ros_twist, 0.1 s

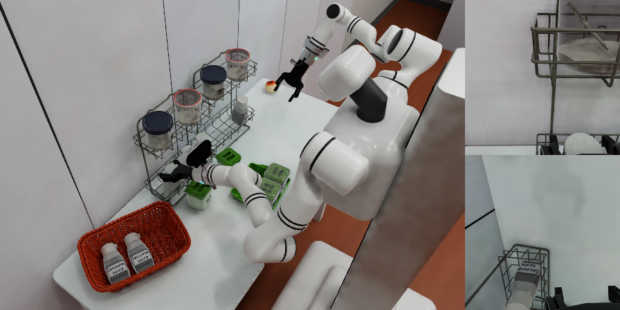R 378 -322 179, 25 50 -83, -96 1 -28, 61. L 490 190 151, 88 0 -47, 0 -100 0, 61. Camera -144 757 1102, 39 -56 -73, -82 -58 1

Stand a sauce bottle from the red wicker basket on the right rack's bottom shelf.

right_twist: {linear: {x: 0.000, y: 0.000, z: 0.000}, angular: {x: 0.00, y: 0.00, z: 0.00}}
right_gripper: {position: 0.062}
left_twist: {linear: {x: -0.014, y: 0.004, z: 0.006}, angular: {x: 0.00, y: 0.00, z: 0.00}}
left_gripper: {position: 0.062}
